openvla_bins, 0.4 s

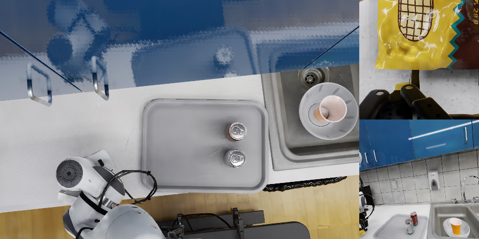R -266 180 1343, 1 14 99, -97 -24 4, 59. Camera 1372, 0 -10 -99

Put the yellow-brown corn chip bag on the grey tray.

128 128 128 129 127 128 174
